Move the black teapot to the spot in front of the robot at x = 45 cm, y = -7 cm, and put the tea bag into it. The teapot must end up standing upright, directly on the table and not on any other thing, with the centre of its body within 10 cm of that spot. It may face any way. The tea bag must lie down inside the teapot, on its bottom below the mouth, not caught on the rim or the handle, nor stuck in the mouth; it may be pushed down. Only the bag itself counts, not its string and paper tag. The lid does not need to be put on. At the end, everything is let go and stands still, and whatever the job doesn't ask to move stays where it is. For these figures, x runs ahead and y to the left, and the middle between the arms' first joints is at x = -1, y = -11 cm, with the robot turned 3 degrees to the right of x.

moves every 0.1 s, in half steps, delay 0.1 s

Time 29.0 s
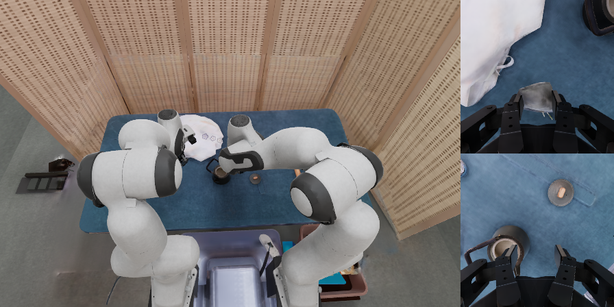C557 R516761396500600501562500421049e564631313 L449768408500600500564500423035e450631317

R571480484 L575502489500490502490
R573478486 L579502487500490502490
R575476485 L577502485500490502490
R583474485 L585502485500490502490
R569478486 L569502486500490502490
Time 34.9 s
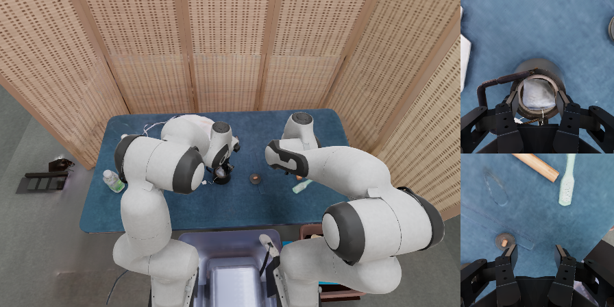C557 R565749389499600500563501422049e577626288 L497780403499600500577500436052e462637328

hold
hold
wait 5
L500482498
L500464498
L500430498
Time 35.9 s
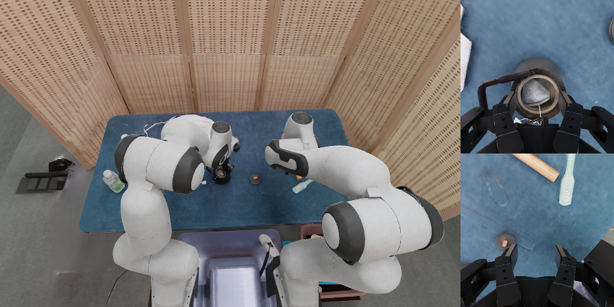C557 R564749389499600500563501422049e577626288 L497780404499600500577500436055e462637327

L500396498
L500374494
L501362490
L501382486
L499404484496506498500
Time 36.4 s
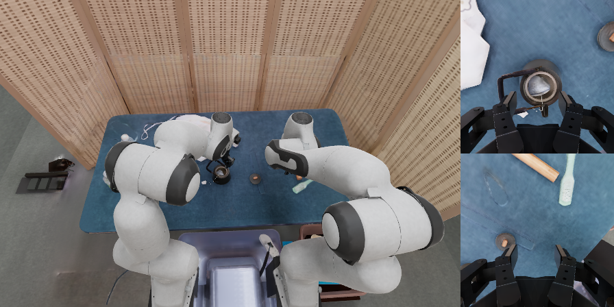C557 R564749389499600500563501422049e577626288 L497765405499600501579502438055e461632318

L499442484496506498500
L501470484494506498500
L501486484494506498500
L501492486494506498500
L503492486494506498500
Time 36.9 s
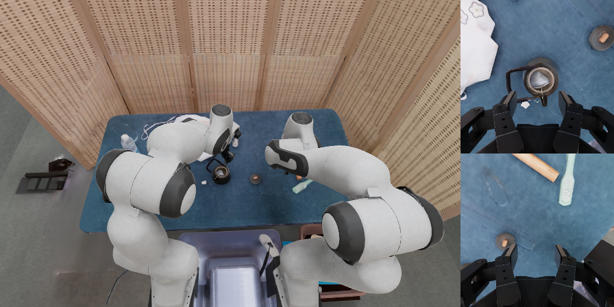C557 R564749389499600500563501422049e577626288 L497756405499600502579502438055e459630311

L503492486494506498500
L501492490496504498500
L498490496
L496492500
L496494500
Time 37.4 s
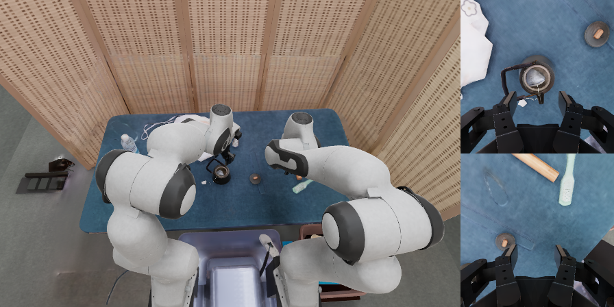C557 R564749389499600500563501422049e577626288 L497756403500600500577500436055e459630311

hold
hold
hold
hold
hold
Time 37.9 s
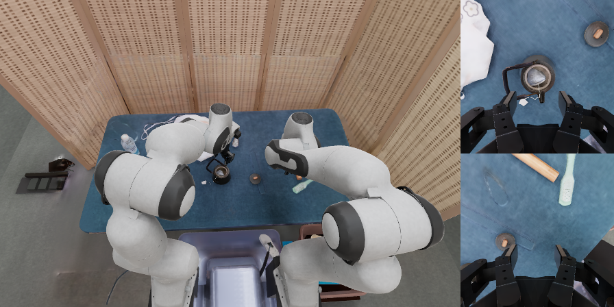C557 R564749389499600500563500422049e577626288 L497755404500600500577500436055e459630310

hold
hold
hold
hold
hold
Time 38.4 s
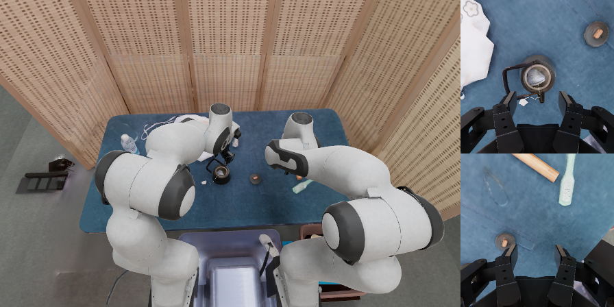C557 R564749389499600500563500422049e577626288 L497755404500600500577500436055e459630310

hold
hold
hold
hold
hold
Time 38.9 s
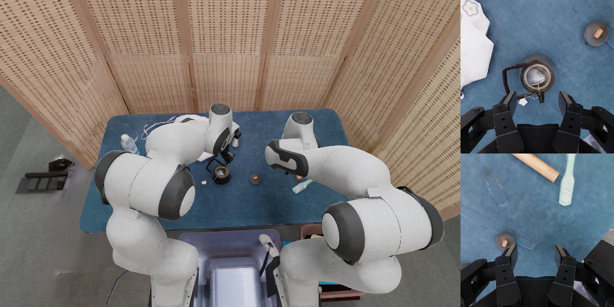C557 R564749389499600500563500422049e577626288 L497755403500600500577500436055e459630310

done
